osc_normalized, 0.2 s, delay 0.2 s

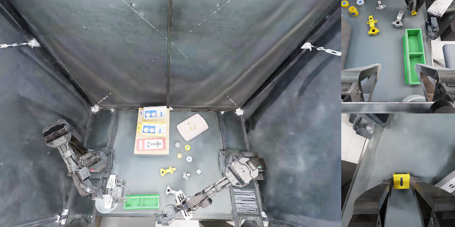R -247 -85 15, -10 22 -97, 91 41 0, 24. L -173 222 179, 1 -60 -80, -100 0 -1, 62. Camera -164 1 1135, 44 -2 -90, 1 -100 3

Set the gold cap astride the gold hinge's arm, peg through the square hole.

[0.188, 0.038, 0.104, 0.045, 0.037, -0.034, 1.00, 0.000, 0.000, 0.000, 0.000, 0.000, 0.000, -0.99]
